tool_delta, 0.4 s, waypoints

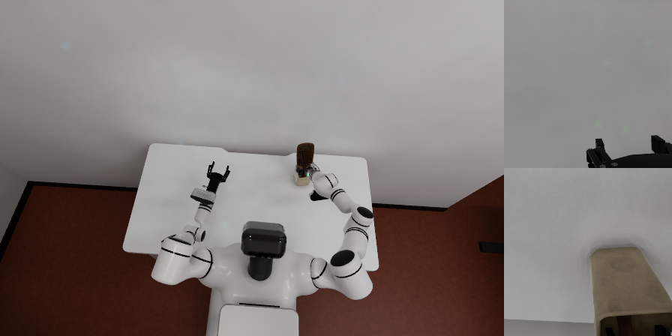R 275 1324 686, -9 79 61, -99 -2 -13, 48. L -133 1241 653, 26 0 96, 96 8 -26, 62. Camera 1437, 1 89 46, 100 -1 0

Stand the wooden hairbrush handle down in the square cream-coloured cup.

R507500469500500499499
